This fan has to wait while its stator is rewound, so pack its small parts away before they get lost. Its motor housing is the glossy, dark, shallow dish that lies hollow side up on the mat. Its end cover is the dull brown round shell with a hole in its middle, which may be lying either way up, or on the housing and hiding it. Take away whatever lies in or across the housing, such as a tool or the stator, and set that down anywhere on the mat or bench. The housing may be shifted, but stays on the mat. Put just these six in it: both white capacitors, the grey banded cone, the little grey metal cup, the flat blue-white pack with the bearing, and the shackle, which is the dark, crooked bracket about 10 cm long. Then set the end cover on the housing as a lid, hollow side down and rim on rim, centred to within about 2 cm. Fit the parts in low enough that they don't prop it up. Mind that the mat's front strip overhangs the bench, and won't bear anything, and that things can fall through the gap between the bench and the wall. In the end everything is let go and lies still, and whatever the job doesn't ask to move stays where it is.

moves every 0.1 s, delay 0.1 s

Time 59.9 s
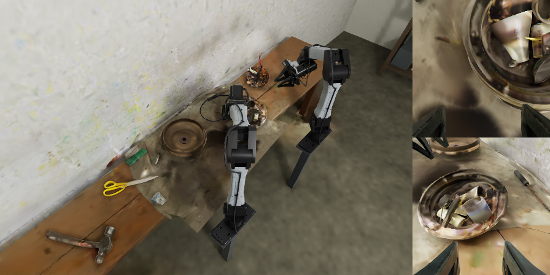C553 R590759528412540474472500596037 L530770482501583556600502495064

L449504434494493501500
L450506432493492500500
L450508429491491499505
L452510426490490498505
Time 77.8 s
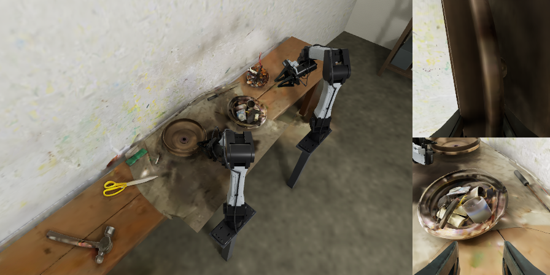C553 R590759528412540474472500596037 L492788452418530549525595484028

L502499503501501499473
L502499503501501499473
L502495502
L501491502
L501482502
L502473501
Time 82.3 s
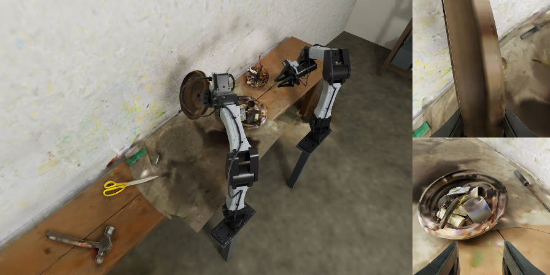C553 R590759528412540474472500596037 L501725471470566569595527516028

L553490499491498439490
L557487495495498437490
L555493503499502436490
L553496516503505435490
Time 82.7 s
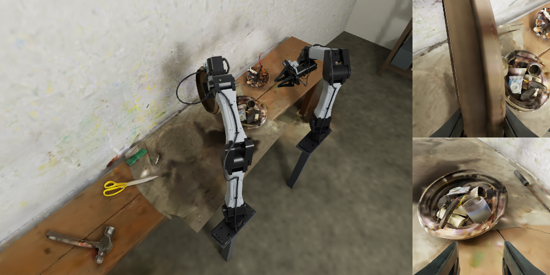C553 R590759528412540474472500596037 L512717474502574567594477524028

L548503530507511436490
L544507540512515436490
L538509535514518441490
L534504527517520446490
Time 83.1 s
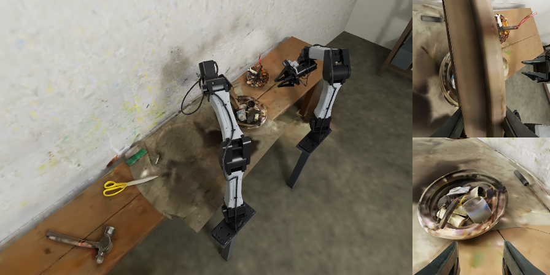C553 R590759528412540474472500596037 L520722481536561570566430526028

L531494516519522454490
L528487508521523460490
L526484500521523466490
L524488495520523471490
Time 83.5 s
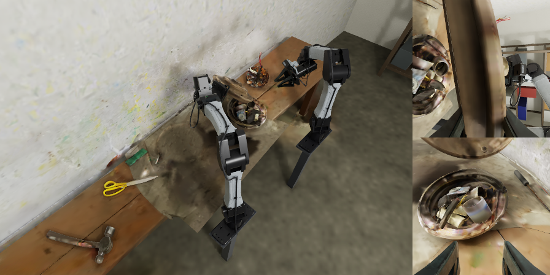C553 R590759528412540474472500596037 L524731489558535574532407519028

L521497491517522477490
L518506489515521481490
L515518487512519487490
L513528486510517492490
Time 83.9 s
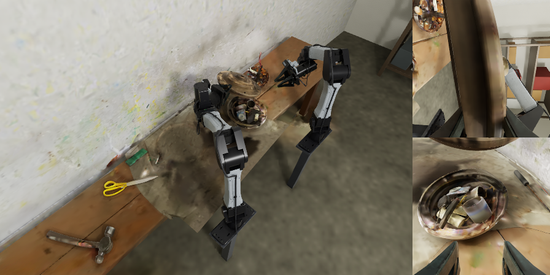C553 R590759528412540474472500596037 L527733491568510573509401506028

L511536485508514496490
L509541485507512499490
L508544485506511501490
L507546485505510502490
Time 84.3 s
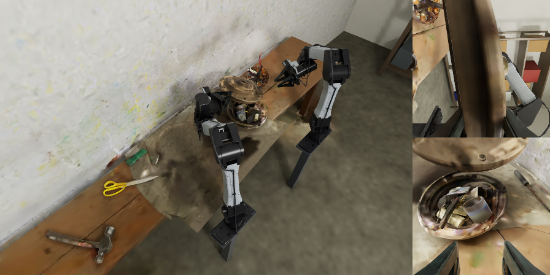C553 R590759528412540474472500596037 L529745491572502569502400501028

L506539485505510502490
L506531485504509502490
L506519485504509502490
L506511485504508503490
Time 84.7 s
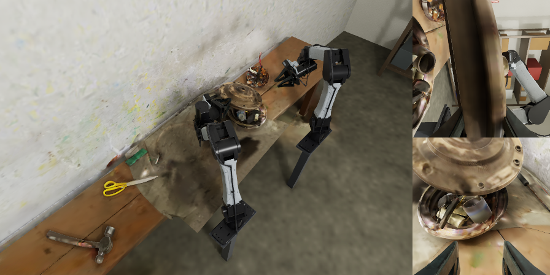C553 R590759528412540474472500596037 L529754491573501569502400500028

L506509485503508502490
L506511485502508502490
L506511485501508502490
L506512485501508502490
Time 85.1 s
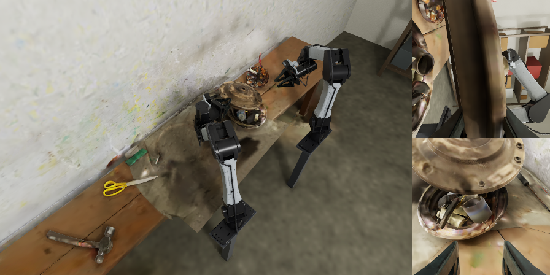C553 R590759528412540474472500596037 L529753491573500568503400497028

L506512486500508502490
L505509490500506501490
L504505494501505501490
L502503497
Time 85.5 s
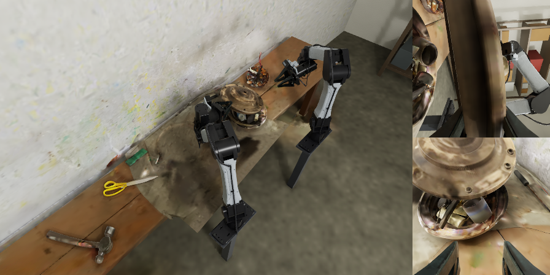C553 R590759528412540474472500596037 L530755488576501565504400497028

L501502498
hold
hold
hold
